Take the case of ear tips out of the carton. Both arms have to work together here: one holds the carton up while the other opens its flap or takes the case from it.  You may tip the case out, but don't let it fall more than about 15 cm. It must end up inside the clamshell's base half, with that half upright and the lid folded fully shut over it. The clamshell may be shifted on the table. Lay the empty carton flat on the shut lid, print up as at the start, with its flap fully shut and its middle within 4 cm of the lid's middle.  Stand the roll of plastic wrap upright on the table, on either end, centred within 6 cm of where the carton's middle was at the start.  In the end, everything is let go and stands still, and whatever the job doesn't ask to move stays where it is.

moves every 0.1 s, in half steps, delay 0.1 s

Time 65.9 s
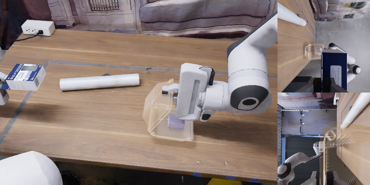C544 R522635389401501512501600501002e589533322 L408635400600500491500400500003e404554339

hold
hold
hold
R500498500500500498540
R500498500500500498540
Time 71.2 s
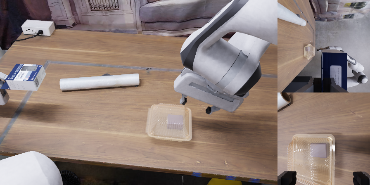C544 R551647386463593502592537489076e572519303 L408635400600500491500400500003e404554339

R583444440495500509500
R581450438495498509500
R575452441495498509500
R569454445495498509500
R560458452497498508500
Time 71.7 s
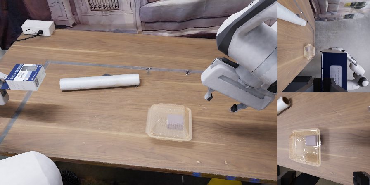C544 R567638379458591499590542487076e573515291 L408635400600500491500400500003e404554339

R548464457497498506500
R537470462499498506500
R529476467
R521482470498498504500
R517484472
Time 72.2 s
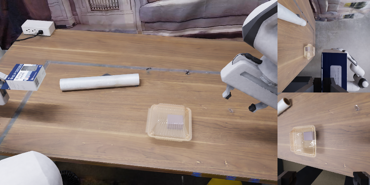C544 R575633375455589497589544487076e574514285 L408635400600500491500400500003e404554339

R514488475
R514488477498498504500
R514488477
R514488477
R512488481
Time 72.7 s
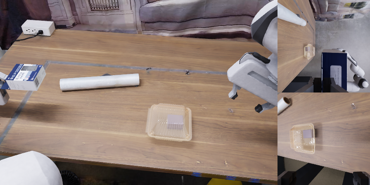C544 R578631373454589496588545487076e574514283 L408635400600500491500400500003e404554339

R506490483
R503494486
R499496486
R499496486
R499496486
R499496486
R499496486
R499496486
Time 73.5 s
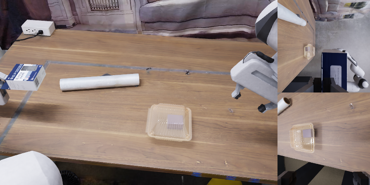C544 R579630372454588496588546487076e574513282 L408635400600500491500400500003e404554339

R499498488
R499498490
R499500494
hold
hold
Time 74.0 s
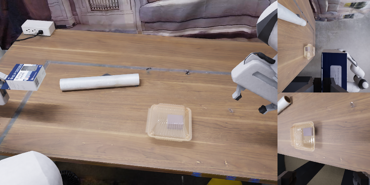C544 R579630371454588496588546487076e573513281 L408635400600500491500400500003e405554339

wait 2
L516502499
L534502497
L564502492500500502498
L589502490500500504498
L603498488503500506498
L609496486503500508498
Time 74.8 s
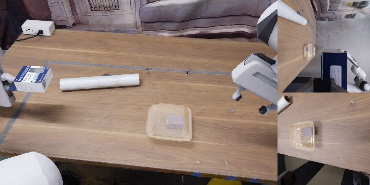C544 R579630371453588496588546487076e573513281 L417637400600501490501400501003e408551339

L609494482505500508498
L607494480505498508498
L579492481505498506498
L577494481505498506498
L581494482507498505498
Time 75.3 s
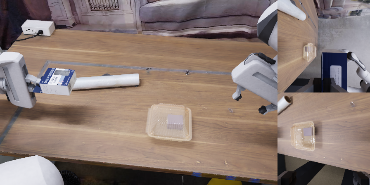C544 R579630371453588496588546487076e573513281 L436637398599505490505400502003e417543338

L591496481507498505498
L575496485506498503498
L579496485505500506498
L581498484505498506498
L591498485505498506498
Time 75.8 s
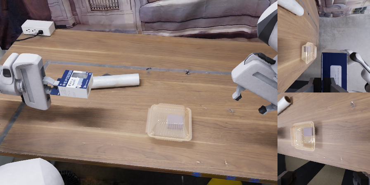C544 R579630371453588496588546487076e573513281 L450638396599507490508400501003e423538336

L573496487507500505498
L577496487507500505498
L581496486507500505498
L591498485507498505498
L571498487507500505498
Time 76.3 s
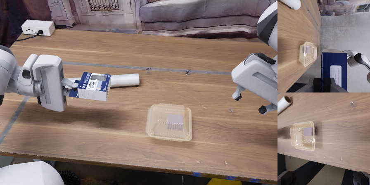C544 R579630371453588496588546487076e573513281 L465638394599510490511401501003e429534335

L575496487507500505498
L579496487507500505498
L591496487507498505498
L571498487507500505498
L575498487507500505498
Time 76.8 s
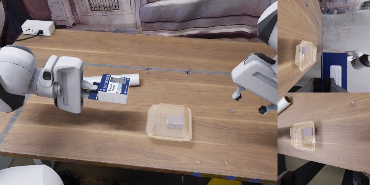C544 R579630371453588496588546487076e573513281 L479639392599513490514401501003e435531333

L579498489507500505498
L589498488507500505498
L571496489507500505498
L575496489507500505498
L579496491507500505498
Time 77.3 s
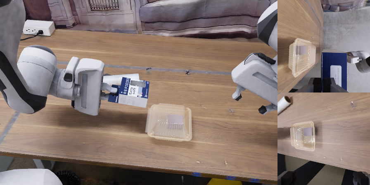C544 R579630371453588496588546487077e573513281 L491639390598516490516401501003e440529332

L589498490507500505498
L571498491506500503498
L575498489506502503498
L579500491507500505498
L583500490507500505498
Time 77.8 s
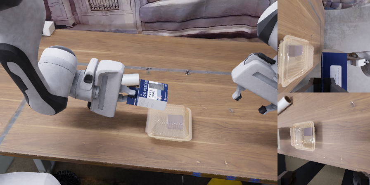C544 R579630371453588496588546487077e573513281 L507640388598520491520402500003e445528331

L579510491506500503498
L568520492506502503498
L550532495
L534540501
L524538504
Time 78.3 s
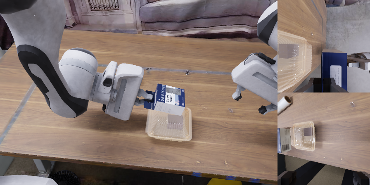C544 R579630371453588496588546487077e573513281 L516644386597523490523403500003e449529332

L523536508
L523530512504500496498
L525526514506500495498
L526524516506502497498
L526522516506502497498
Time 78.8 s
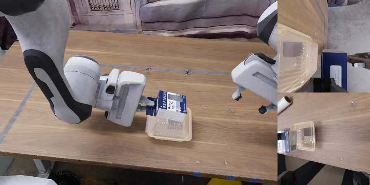C544 R579630371453588496588546487077e573513281 L517648385597522491523403500003e449531335

L526522516506502497498
L526522516506502497498
L524520516506500495498
L522514516506500495498
L520510516506500497498
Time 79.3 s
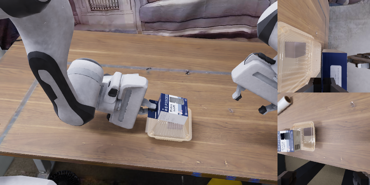C544 R579630371453588496588546487077e573513281 L519651385597522491523403501003e450533337

L518508516506502497498
L518506516506502497498
L517504514506502497498
L517506514506502497498
L517506514506502497498
L517506514506502497498
L517506514506502497498
L517506514506502497498
L515506513
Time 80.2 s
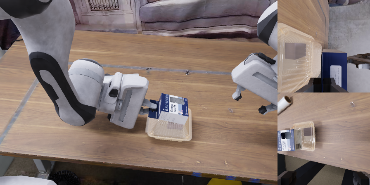C544 R579630371453588496588546487077e573513281 L520651386597522491522403499003e450534338

L511504509
L505504506
hold
hold
L496498498
